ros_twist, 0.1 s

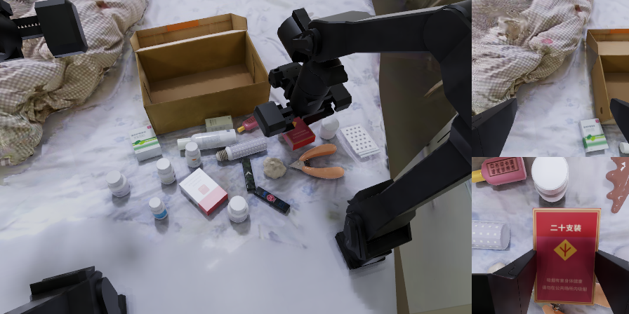R 262 -194 52, 13 2 -99, 15 -99 0, 45. L 340 223 276, 71 2 -70, 2 -100 0, 83. Camera -84 30 552, 52 -14 -85, -26 -96 0

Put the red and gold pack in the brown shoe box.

right_twist: {linear: {x: 0.089, y: 0.065, z: 0.180}, angular: {x: -0.03, y: -0.05, z: -0.10}}
right_gripper: {position: 0.041}
left_twist: {linear: {x: -0.105, y: -0.034, z: -0.155}, angular: {x: 0.01, y: 0.58, z: -0.04}}
left_gripper: {position: 0.076}
